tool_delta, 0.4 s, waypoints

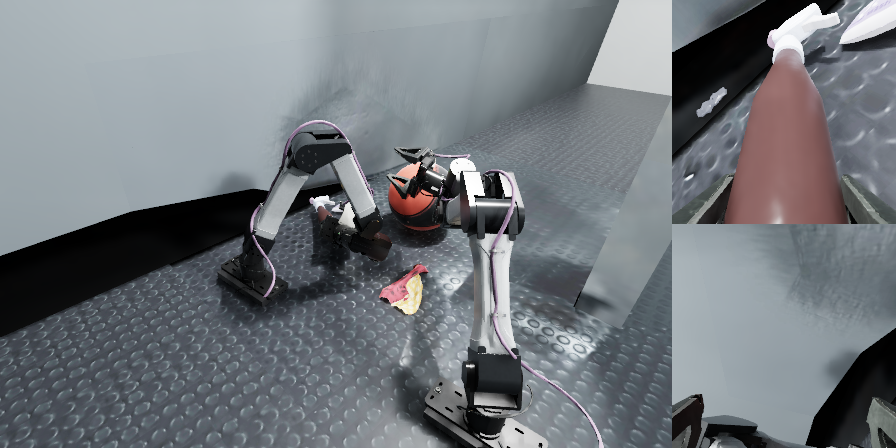R 158 409 939, -82 -23 52, -13 97 22, 82. L -18 635 976, -39 32 86, 83 53 17, 51. Camera 691, 0 54 84, 100 0 0

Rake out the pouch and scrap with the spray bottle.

R500500500500500500501 L501497500501500500460
